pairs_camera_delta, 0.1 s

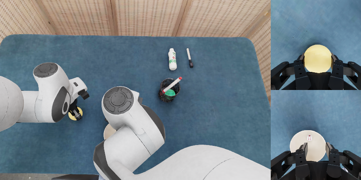R -41 141 699, -1 37 93, 97 25 -9, 41. L -272 104 813, -2 51 86, 64 67 -38, 49. Camera 830, 1 -36 -93

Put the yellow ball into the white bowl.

R: position x=+57 y=-18 z=-17 rotation rx=+0.1 ry=-0.1 rz=-0.5 grip=+40 | L: position x=+0 y=-2 z=-5 rotation rx=+0.1 ry=+0.1 rz=+0.0 grip=-40
